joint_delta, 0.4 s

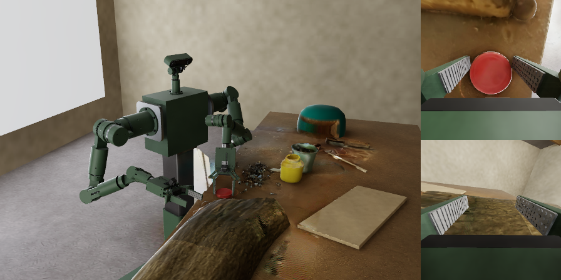R joints 86 -77 67 127 -30 -39 -153, 561 -401 131, 99 8 -7, 9 -99 14, 85. L joints -135 -122 156 -77 -23 97 -24, 465 -112 10, 22 -34 -91, -84 -54 0, 78. Torso joints 357. Base. Camera 1446 -1314 841, -62 70 -34, 75 66 0

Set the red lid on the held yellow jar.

L496498497501497505500494 B500500500
